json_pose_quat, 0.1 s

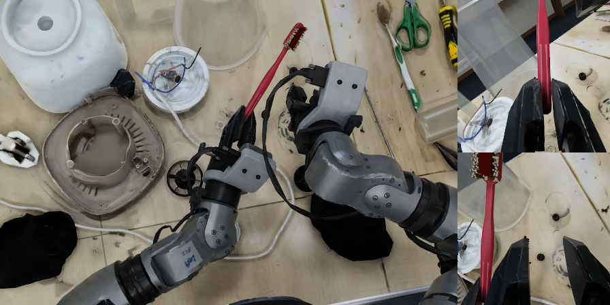R 345 -106 147, 75 1 -67, -28 -90 -33, 27. L 332 -24 120, 91 -41 -11, -42 -80 -42, 10. Camera 113 30 964, 20 -3 -98, -14 -99 0
{"right": {"position": [0.345, -0.106, 0.147], "rotation": [0.094, -0.890, 0.201, -0.398], "gripper": 0.027}, "left": {"position": [0.332, -0.024, 0.120], "rotation": [0.006, -0.677, 0.313, -0.666], "gripper": 0.010}}

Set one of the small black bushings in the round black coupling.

{"right": {"position": [0.349, -0.116, 0.137], "rotation": [0.093, -0.903, 0.160, -0.389], "gripper": 0.028}, "left": {"position": [0.327, -0.015, 0.120], "rotation": [0.001, -0.681, 0.330, -0.654], "gripper": 0.000}}
